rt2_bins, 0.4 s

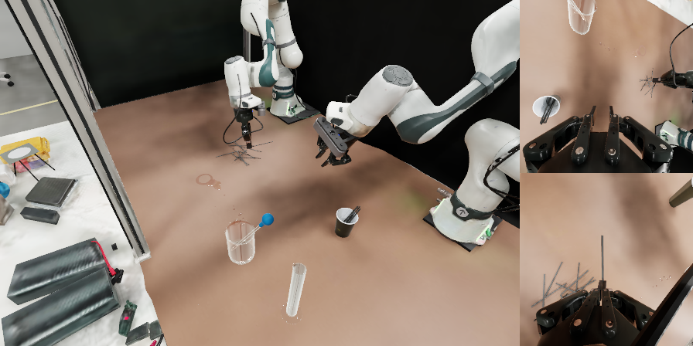R 440 -178 124, 0 27 -96, 54 81 22, 3. L 370 181 247, 10 -41 -91, 0 -91 41, 30. Camera 924 659 789, -41 -64 -65, -84 54 0

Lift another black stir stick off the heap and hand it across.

0 114 157 137 142 141 92 254 132 102 134 114 131 126 170
